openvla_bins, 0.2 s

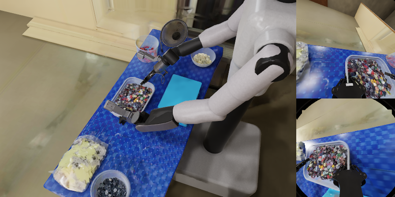R -32 -93 1425, -58 51 63, 41 -49 77, 8. L -147 93 1290, -46 0 89, 41 -89 22, 6. Camera 1172, 0 -58 -81

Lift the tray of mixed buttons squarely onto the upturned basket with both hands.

130 119 117 128 128 128 0 131 118 116 128 128 128 0
